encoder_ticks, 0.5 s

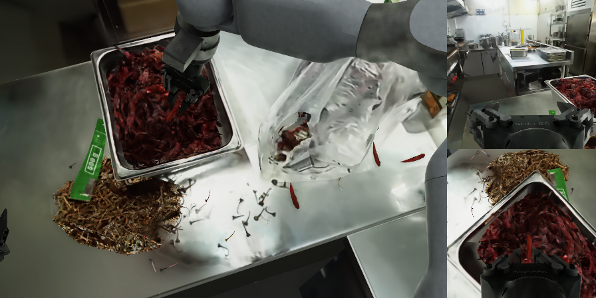R joints -146 -70 98 69 27 6 -67, 559 -32 135, -4 29 -96, 72 67 17, 19. L joints 110 -61 -76 -135 -42 33 24, 418 333 247, 92 -27 -27, -29 -96 -2, 102. Camera 96 16 928, 40 -13 -91, -31 -95 0
381,1256,3158,2832,2360,2113,1281,19,3298,1355,1179,511,1566,2428,2319,102

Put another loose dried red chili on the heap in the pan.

437,1366,3130,3018,2293,2154,1281,20,3298,1355,1179,511,1566,2428,2319,102
